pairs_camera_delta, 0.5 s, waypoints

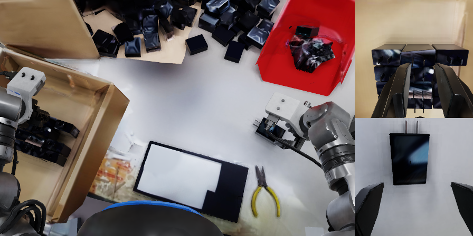R 256 28 727, -15 16 98, 55 -81 21, 72. L -311 -5 697, 7 13 99, 95 30 -10, 26. Camera 753, 0 -33 -94

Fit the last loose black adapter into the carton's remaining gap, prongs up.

R: position x=-9 y=-1 z=+4 rotation rx=-0.3 ry=-2.9 rz=+1.4 grip=+1 | L: position x=-4 y=-1 z=-3 rotation rx=+0.3 ry=-0.3 rz=-0.2 grip=+1
